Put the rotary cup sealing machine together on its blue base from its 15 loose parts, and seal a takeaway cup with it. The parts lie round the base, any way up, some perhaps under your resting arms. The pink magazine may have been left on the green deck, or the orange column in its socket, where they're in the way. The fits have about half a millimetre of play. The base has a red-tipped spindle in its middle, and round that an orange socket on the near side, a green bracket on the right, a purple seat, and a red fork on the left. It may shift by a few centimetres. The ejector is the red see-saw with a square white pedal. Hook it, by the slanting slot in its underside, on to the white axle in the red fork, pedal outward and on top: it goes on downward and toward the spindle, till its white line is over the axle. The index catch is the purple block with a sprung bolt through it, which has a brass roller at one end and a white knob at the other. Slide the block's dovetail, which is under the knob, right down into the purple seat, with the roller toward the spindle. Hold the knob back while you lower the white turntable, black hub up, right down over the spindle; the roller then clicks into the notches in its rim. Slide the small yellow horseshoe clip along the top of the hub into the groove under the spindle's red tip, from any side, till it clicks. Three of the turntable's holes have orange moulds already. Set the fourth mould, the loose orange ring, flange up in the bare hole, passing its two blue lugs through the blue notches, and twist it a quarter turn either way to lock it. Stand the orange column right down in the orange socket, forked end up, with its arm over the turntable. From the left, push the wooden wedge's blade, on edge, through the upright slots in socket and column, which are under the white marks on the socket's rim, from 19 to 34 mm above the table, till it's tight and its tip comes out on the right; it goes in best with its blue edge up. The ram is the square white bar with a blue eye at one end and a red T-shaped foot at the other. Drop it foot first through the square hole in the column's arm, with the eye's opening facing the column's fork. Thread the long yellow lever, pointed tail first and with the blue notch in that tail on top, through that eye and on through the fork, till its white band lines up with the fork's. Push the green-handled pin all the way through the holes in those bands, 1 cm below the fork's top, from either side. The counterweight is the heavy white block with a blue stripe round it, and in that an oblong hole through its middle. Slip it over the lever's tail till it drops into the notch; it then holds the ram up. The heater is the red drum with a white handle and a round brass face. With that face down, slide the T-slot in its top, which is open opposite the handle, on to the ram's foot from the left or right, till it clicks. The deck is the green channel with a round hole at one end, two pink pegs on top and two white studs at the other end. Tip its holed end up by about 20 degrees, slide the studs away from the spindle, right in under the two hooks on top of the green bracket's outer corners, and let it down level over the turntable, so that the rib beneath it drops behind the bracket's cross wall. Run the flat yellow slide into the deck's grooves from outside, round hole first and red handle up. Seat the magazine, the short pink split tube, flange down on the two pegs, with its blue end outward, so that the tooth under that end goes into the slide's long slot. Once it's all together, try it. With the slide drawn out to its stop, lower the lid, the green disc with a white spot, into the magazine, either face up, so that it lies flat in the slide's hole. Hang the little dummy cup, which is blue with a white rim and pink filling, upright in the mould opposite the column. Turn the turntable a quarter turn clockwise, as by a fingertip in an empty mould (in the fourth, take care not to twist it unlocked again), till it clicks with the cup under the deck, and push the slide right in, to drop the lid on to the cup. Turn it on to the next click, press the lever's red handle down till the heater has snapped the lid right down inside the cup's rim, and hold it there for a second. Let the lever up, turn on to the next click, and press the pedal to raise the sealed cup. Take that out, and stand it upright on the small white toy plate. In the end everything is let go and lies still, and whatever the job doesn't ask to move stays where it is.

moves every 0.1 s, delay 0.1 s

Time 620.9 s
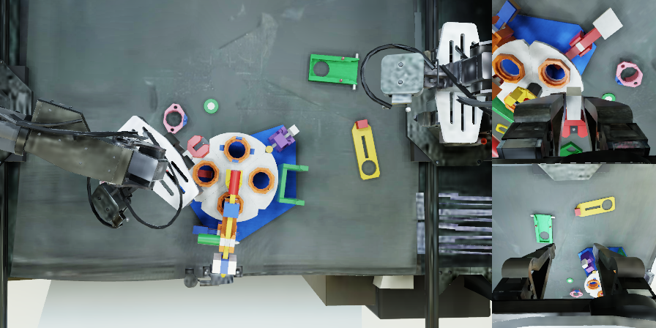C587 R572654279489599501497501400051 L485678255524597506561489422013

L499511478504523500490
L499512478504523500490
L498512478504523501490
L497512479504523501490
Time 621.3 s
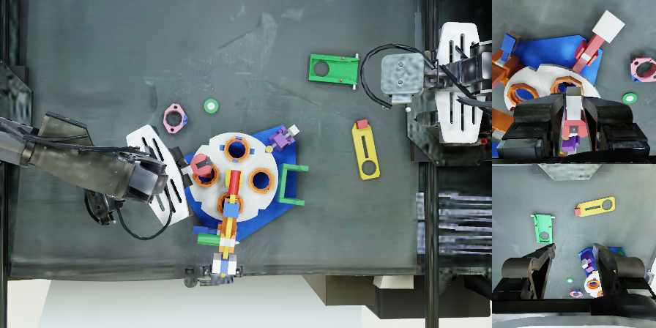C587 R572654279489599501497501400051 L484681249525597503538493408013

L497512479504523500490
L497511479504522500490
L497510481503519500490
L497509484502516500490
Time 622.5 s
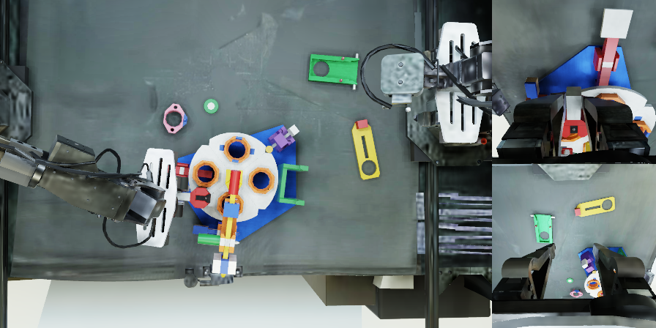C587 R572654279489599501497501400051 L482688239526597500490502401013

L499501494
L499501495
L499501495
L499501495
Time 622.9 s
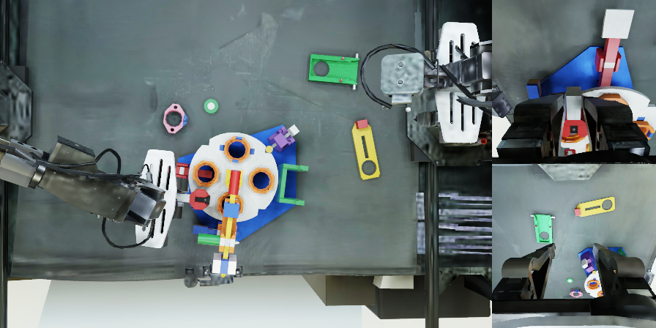C587 R572654279489599501497501400051 L481689239526597499488502401013

L499501495
L499501495
L499501495
L499501495
L499501495
L499501495
L500500496
L500501496
L500500496
L500499496
L500499496
L500499496
L502499496
L504499496
L508498497
L510495497
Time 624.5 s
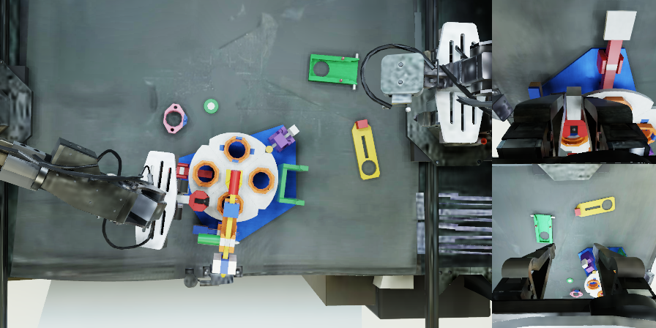C587 R572654279489599501497501400051 L481690238525597499487502401013

L510495498
L510495499
L508496500
L507496501
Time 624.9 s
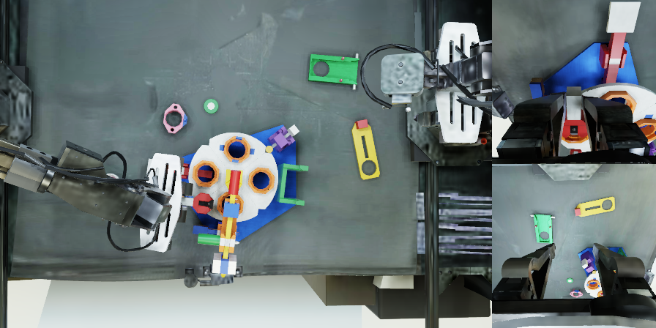C587 R572654279489599501497501400051 L483689237525597499486502401013

L506496501
L506496501
L505497501
L505496502
L505496502
L505496502
L505496502
L505496502
L505496501
L505496502
L505496502
L505496502
L505496502
L505496502
L504497501
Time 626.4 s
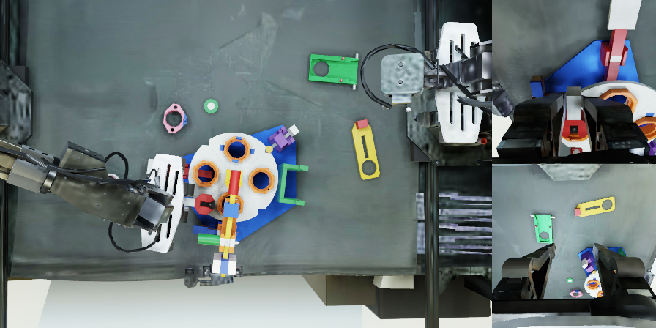C587 R572654279489599501497501400051 L484689237525597499486502401013

L503498501
hold
hold
hold
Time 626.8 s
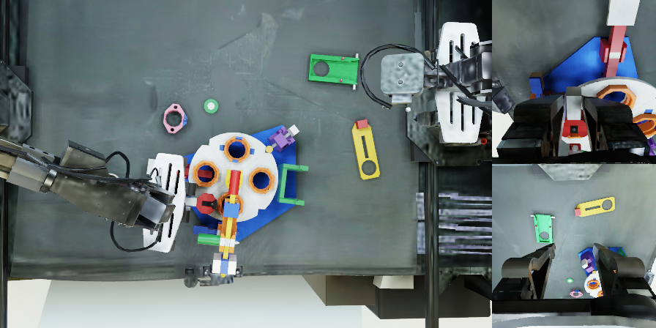C587 R572654279489599501497501400051 L485688237525597499486502401013

hold
L503499500
L507498500501500500490
L509497500
L509498500
L508498500
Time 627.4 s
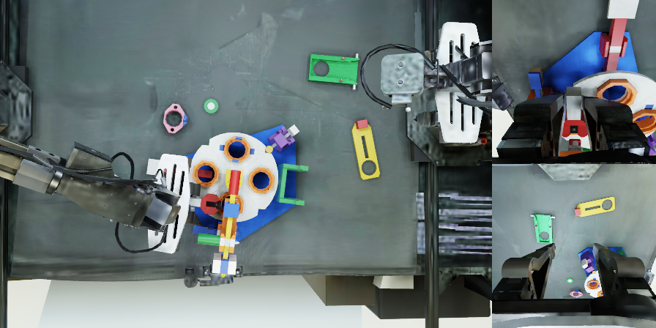C587 R572654279489599501497501400051 L487688237525597499487502401013

L508498500
L505497500
L503497500
L502496500
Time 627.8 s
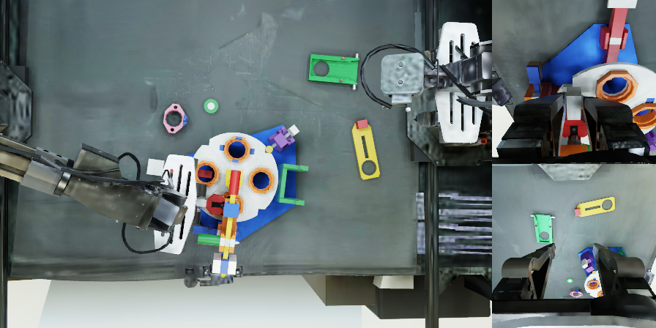C587 R572654279489599501497501400051 L489687237525597499487503401013

L502495500
L502496500
L502497500
L503498500
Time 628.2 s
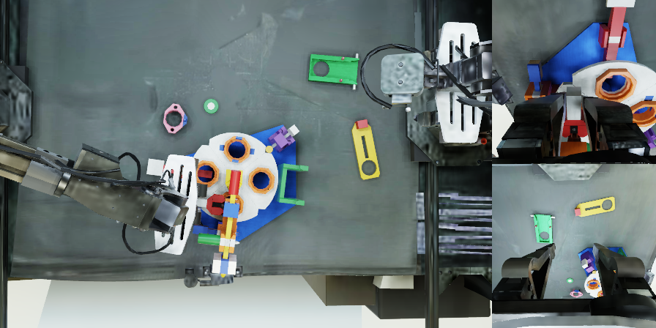C587 R572654279489599501497501400051 L489686237525597500487503401013

L504498500
L506498499
L508498499
L510498499
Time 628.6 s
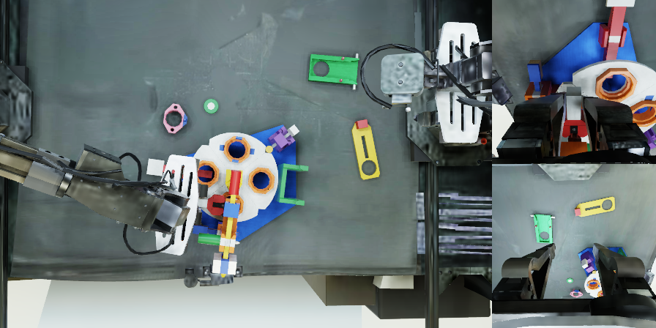C587 R572654279489599501497501400051 L489687236524597500486503401013

L513498499
L511497500
L509496502
L507496502
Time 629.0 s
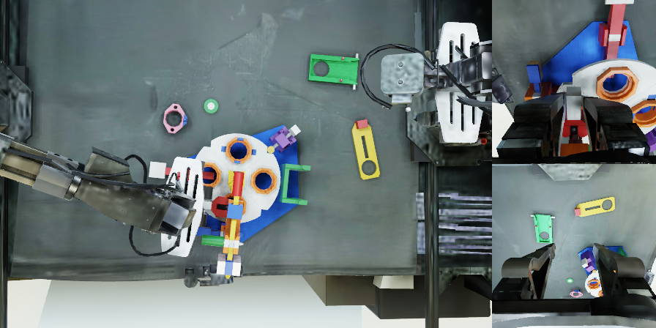C587 R572654279489599501497501400051 L492687236524597499487503401013

L503498501
L502497500
L502498500
L502498500
L502498500
L502498500
L502497500
L502498500
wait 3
L495500501
L491501501
L485502501
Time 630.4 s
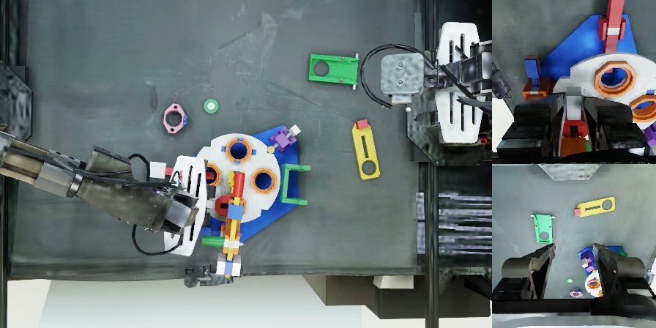C587 R572654279489599501497501400051 L493687236525597499486503401013

L480503500
L483503499
L483503497
L482503497
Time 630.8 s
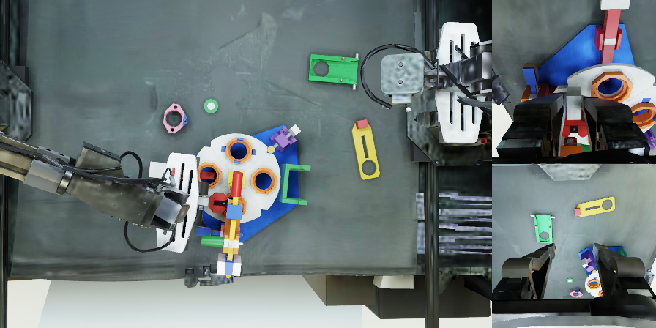C587 R572654279489599501497501400051 L489688237526597500487503401013

L482503497500499501490
L484503497
L487502497
L489502498
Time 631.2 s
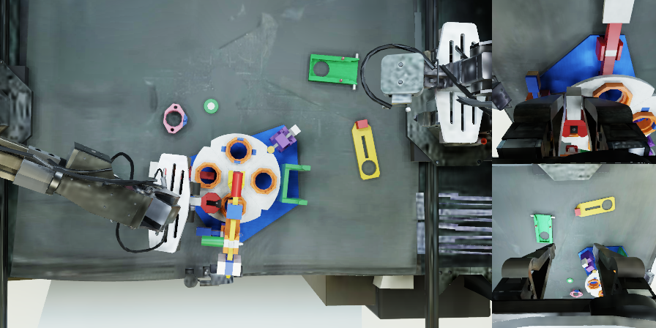C587 R572654279489599501497501400051 L486688237526597500488503401013

L494501497
L498500498
L501500498
L500500497
